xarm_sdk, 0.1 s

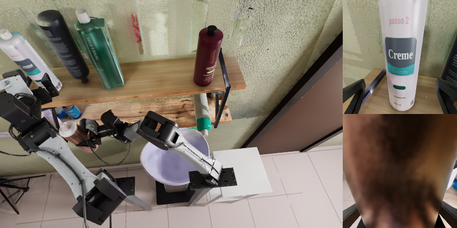R 215 363 109, -16 99 -6, 99 16 2, 73. L 290 399 416, 96 27 -2, 27 -96 1, 98. Camera -159 -43 884, 51 -3 -86, -9 -100 -2
right.set_servo_cartesian([214.7, 363.3, 109.0, 164.7, -86.7, 114.5])
right.set_gripper_position(630)
left.set_servo_cartesian([290.0, 399.0, 416.1, 157.1, -88.6, 38.7])
left.set_gripper_position(848)

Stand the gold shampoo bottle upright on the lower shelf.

right.set_servo_cartesian([214.5, 363.1, 130.8, 126.2, -87.5, 153.0])
right.set_gripper_position(279)
left.set_servo_cartesian([290.1, 398.9, 416.2, 157.2, -88.7, 38.7])
left.set_gripper_position(847)
